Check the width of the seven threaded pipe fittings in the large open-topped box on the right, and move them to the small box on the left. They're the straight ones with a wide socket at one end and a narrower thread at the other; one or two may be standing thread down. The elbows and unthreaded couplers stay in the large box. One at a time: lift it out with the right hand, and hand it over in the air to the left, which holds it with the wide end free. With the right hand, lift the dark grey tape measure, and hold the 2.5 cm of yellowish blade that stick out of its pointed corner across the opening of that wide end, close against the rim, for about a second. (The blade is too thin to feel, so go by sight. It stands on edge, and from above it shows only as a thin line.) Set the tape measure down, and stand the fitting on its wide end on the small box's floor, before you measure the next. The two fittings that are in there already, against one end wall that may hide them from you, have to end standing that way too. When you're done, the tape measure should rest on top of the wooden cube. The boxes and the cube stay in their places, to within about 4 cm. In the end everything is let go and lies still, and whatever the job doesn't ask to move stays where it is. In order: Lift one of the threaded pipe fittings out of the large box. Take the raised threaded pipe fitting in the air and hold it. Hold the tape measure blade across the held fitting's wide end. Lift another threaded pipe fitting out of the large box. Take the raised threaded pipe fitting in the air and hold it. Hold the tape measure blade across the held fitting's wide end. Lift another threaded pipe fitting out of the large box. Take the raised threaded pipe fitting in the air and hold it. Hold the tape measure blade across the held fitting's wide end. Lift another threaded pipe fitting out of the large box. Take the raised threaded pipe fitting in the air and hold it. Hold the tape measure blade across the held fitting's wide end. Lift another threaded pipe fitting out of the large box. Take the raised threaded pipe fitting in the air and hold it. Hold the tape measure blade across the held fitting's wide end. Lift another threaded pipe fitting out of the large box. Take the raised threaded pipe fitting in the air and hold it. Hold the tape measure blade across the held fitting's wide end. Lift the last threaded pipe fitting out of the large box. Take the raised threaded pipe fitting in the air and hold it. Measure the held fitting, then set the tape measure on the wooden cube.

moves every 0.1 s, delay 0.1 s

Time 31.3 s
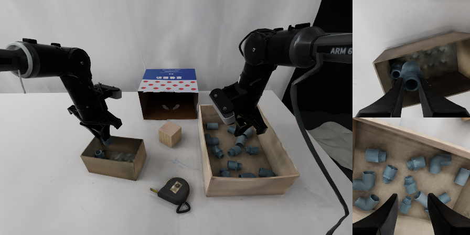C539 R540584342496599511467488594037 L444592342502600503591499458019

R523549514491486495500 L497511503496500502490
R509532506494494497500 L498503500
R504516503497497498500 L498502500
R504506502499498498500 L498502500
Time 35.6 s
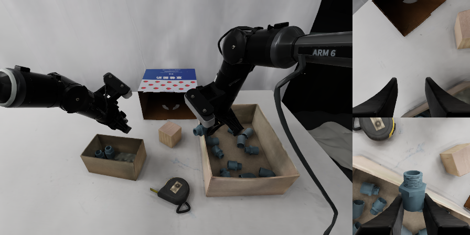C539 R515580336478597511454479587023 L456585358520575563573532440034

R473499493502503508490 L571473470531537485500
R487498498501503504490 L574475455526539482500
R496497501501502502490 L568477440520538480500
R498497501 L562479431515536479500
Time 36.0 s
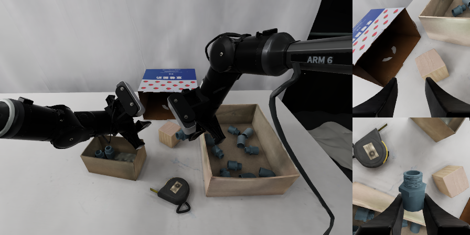C539 R506580333471595513458475587023 L478579349556546568552545427034

R499497501 L546482438510530481500
R499497501 L534484447506524485500
R499498501 L520490468503514491500
L511496482501508495500
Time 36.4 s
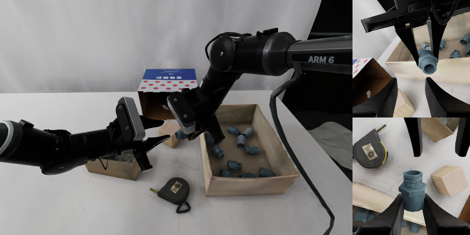C539 R506580333470594514458474587023 L492574331582526552537546419034

L506499492500504498500
L504501495
L504502496
L504502496
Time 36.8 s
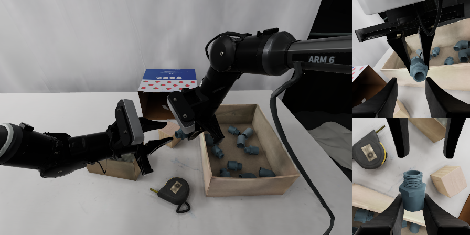C539 R505580333470594514459474587023 L493573328584523549535546418034

L503501497
L502501497
L502500498
hold
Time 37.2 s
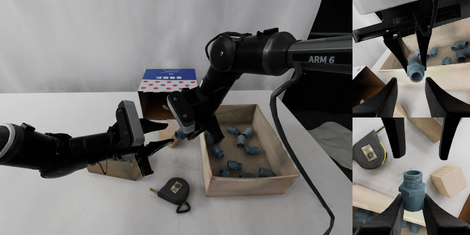C539 R505580333470594514459474587023 L494573328585523548534545418034

hold
hold
hold
L507503502
L515505502500500499500
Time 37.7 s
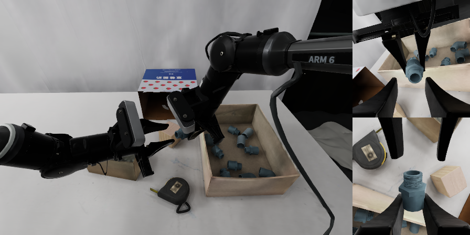C539 R505580333470594514459474587023 L495573327585523547533545417034

L519505507
L519501512
L512497511502499498500
L506496508
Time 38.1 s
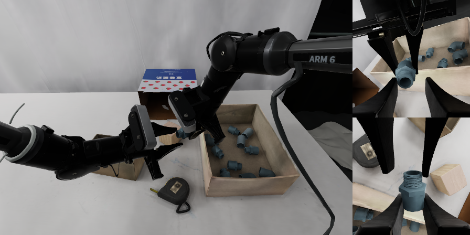C539 R506580334470594515460474588023 L500576328585524546533544416034

R496500497 L503496505
R496499496 L503496504
R496499497 L503496504
R496500497 L502496504
R496499497 L502496504502499500466
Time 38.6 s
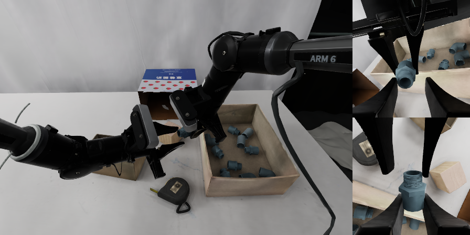C539 R507580335471594515460473588023 L500576328586523546533543416034

R496499496 L502496503502499500466
R496499498 L503498500501501500481
R494498498 L503499497
R495498499 L503499497
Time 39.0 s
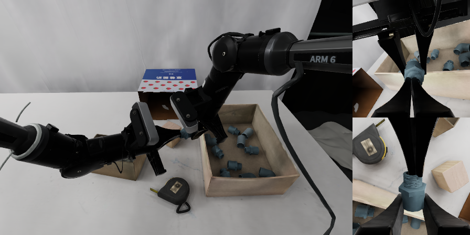C539 R508580334472595515460474588023 L500576330585522548536543417000

R495498499 L503499498
R495498499500500502522 L503499498
R495498499500500502522 L503499498
R495498499500500502517 L502500497
R507499506 L497503499
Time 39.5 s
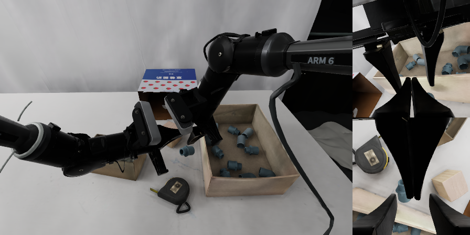C539 R503580331468594512459474587042 L502575329586521547534545417000

R512501509502502498500 L496503501
R511501508501501498500 L496503501
R508501506 L497503500
R507496502 L486500494
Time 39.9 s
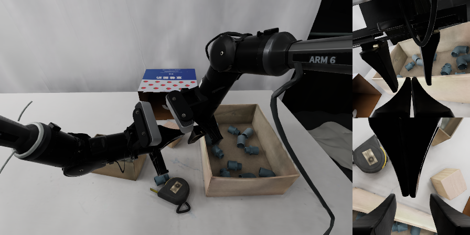C539 R504579333468594514460474588043 L502575329586521546533545417000

R506492499 L476498489
R508484495499501498540 L457487488499495500500
R511477491498502498540 L445475489499492499500
R515491478494511498538 L451463514493480495500
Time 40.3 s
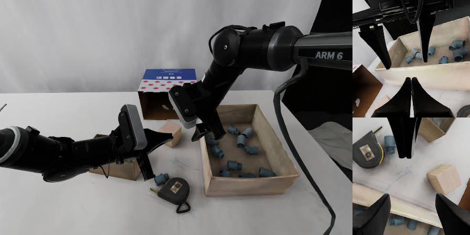C539 R506576334469594516460472587068 L492574326584524549535544417000

R518507468490520497519 L463457537486469493500
R514526462486527496507 L474452543476463486500
R508536461485531495500 L479446538470462479500
R498537467487532495500 L489446514462468472500
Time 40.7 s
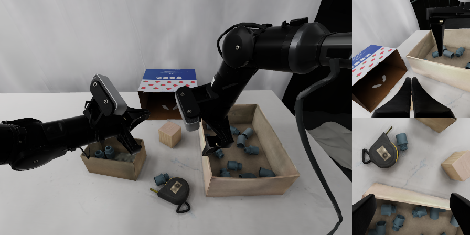C539 R511577325475596513479482596095 L480560336567528569564527428000

R491535473489532495500 L497449494457474468500
R483533479491531495500 L506454469454482467500
R479535482491530494500 L513457452454490468500
R477534485491528494500 L517466449463498474500
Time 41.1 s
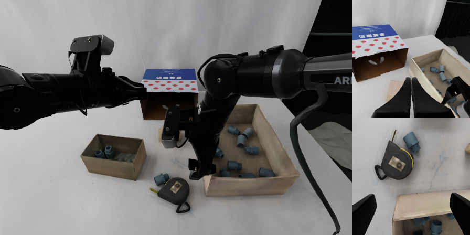C539 R507586316484598509513493599095 L479545335555541572583473452000

R477532487492525494500 L516473454472502481500
R479524492495520495500 L509483472485502490500
R482517496497515497500 L504489485493501494500
R489511498499509498500 L502491494499501497500
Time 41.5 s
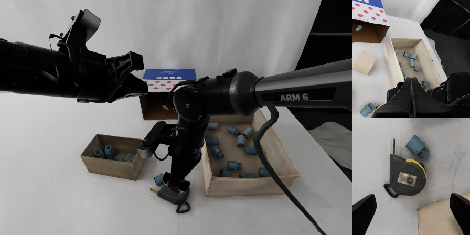C539 R500595312493600505538498592095 L483539323563550559576445465000

R495507499499504499500 L501491496
R498504499 L501491497
R499504499 L501491497
R499504499 L501492498
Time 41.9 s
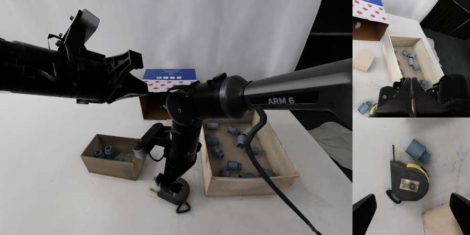C539 R498597311494600505543498590095 L483538322564550559575444466000

R499504499 L501495499
R499503499 L501497499
hold
hold
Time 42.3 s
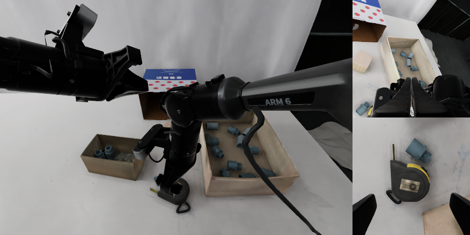C539 R498597311495600504543498590095 L484537322565549559574443465000

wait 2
R499509500500502500500
R498519500500504500500
R498531499500504499500
R500541498499503499500
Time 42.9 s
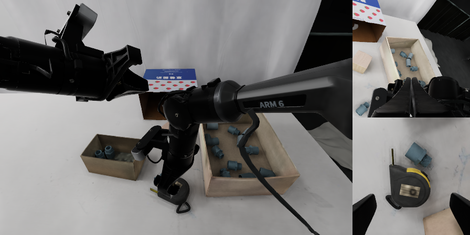C539 R497600312494600505545498589095 L484537322565548559574443465000

R502538497
R502530498
R502517497
R503509497
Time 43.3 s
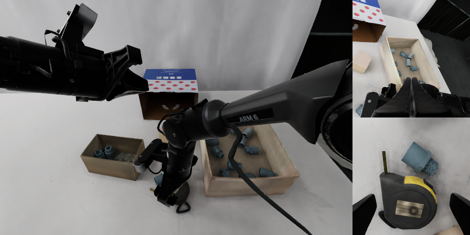C539 R496611312495600506547497588095 L484537322565548559574443465000

R504505496
R504504496
R504504496
R504504495
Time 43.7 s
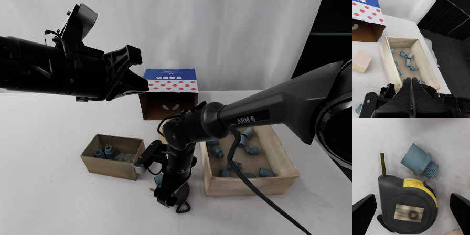C539 R496612312494600506547497588095 L484537322565548559574443465000

R504503496499500499460
R502501497499500499460
R500500499500500500460
R501500500500500500460
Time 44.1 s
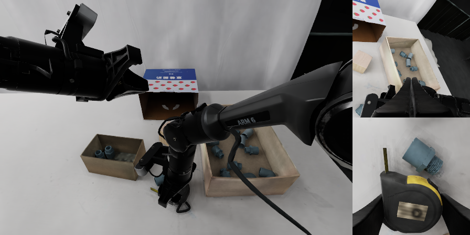C539 R497613311495600505547498588068 L484537322565548559574443465000

R501500500500500500460
R501500500500500500460
R500490497500499500490
R500480494500498500490
R498485480500493500490
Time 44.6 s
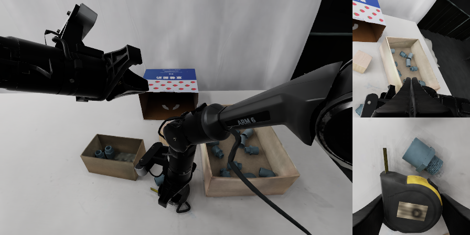C539 R497612311495600505547498588068 L484537322565548559574443465000

R496491469500488500490
R496503474500489500490
R497510486501493500490
R495505498502497502490
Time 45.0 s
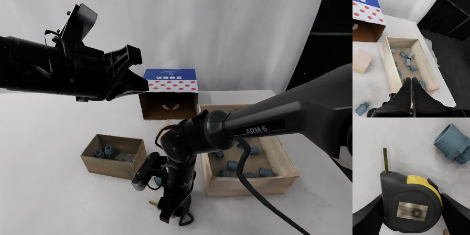C539 R497612303497600503538499592068 L484537322565548559574443465000

R494501502502499502490
R495500502502499502524
R495500503502499502524
R495500503502499502519
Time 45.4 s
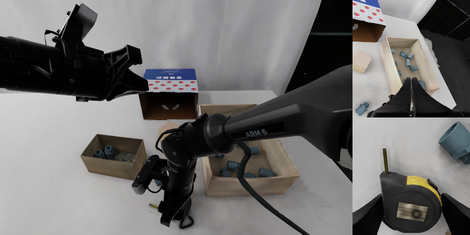C539 R497613302496600504537498593079 L484537322565548559574443465000

R498499501
hold
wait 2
R500488501500498500500
R499475501500497500500
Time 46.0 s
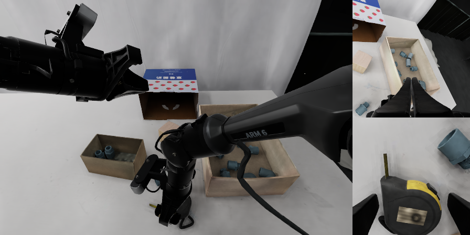C539 R496613303495600505537498593090 L484537322565548559574443465000

R490465512503480498500
R480459524507463497500
R475468533509449495460
R475482536510444493460
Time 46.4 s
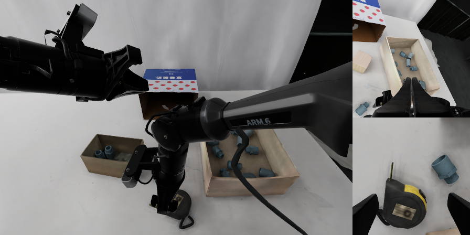C539 R491603307493599508511493599083 L484537322565548559574443465000

R482494530508453492468
R487497524507463492487
R495498515504479495500
R499497508502490497500
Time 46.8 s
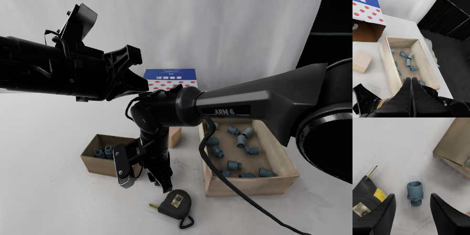C539 R483601317493599513461485591044 L484537322565548559574443465000

R502497504500497498500
R502497503
R502497503
R502497503
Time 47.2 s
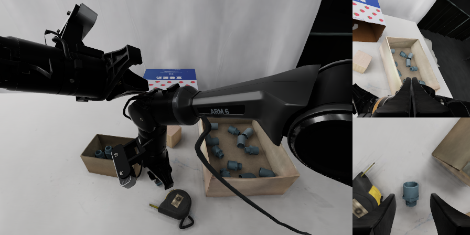C539 R483601318494599513455485588044 L484537322565548559574443465000

R502498503
R502499502
hold
hold
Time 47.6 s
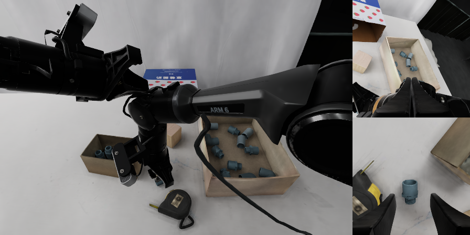C539 R483600318494599513455486588044 L484537322565548559574443465000

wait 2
R500509500
R501518501
R500530501
R500538501
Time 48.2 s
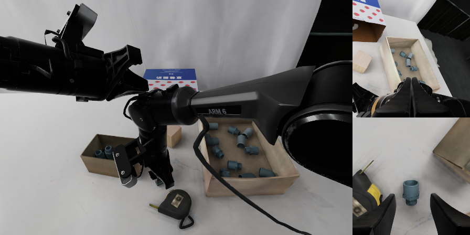C539 R484603318495599512455487589044 L484537322565548559574443465000

R499534502
R499527501
R499516501
R499508500
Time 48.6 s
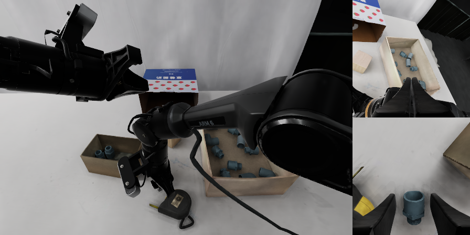C539 R484613319496599512455487588044 L484537322565548559574443465000

R500504500
R500503499
R500503499
R501503499
